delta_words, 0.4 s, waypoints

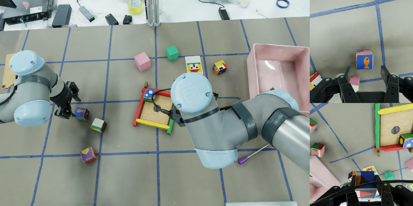R 113 583 305, 19 87 46, -92 0 39, 45. L -356 711 304, 0 100 0, 15 0 99, 65. Camera 801, -4 91 41, 100 4 0

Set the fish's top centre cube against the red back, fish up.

R left 34 down 46 away 15 tipnear 3 cw 12 tipleft 19 close 39 L right 0 close 1
